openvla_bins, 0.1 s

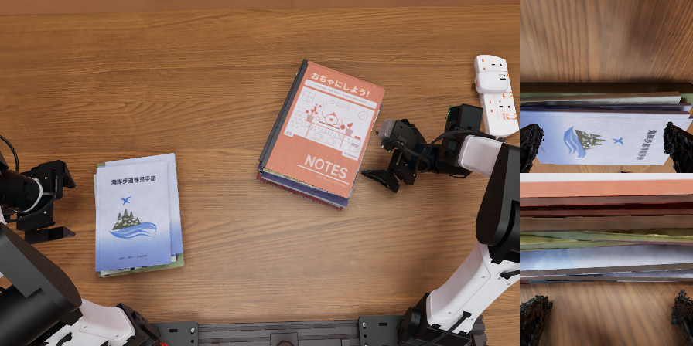R 249 -40 943, -70 -10 71, 40 -88 27, 89. L -358 68 817, 24 28 93, -13 -94 32, 89. Camera 897, 0 -32 -95

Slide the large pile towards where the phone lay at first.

128 128 128 129 128 128 255 128 128 128 128 128 128 255
